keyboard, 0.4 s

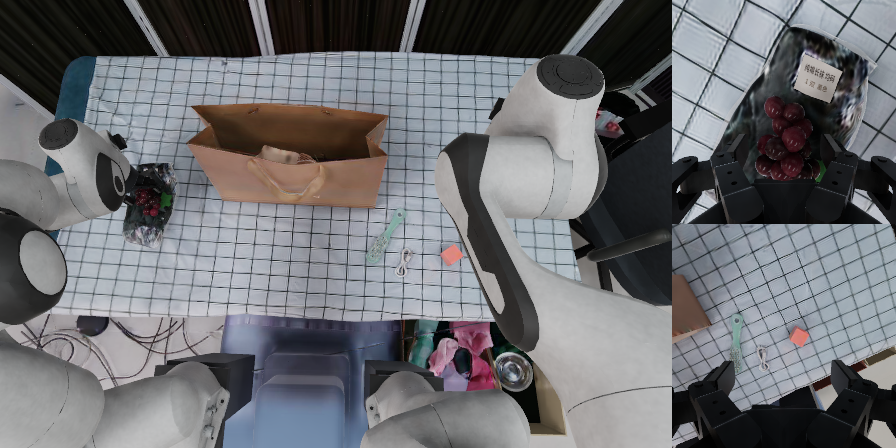R 260 707 254, 3 100 -4, 89 -4 -45, 82. L -489 979 338, 0 100 0, 89 0 45, 64. Camera 1026, 0 97 26, 100 0 0

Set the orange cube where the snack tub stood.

R> d12 f105 s26 k7 q26 l1 x18 L> a5 r51 s6 q1 z14
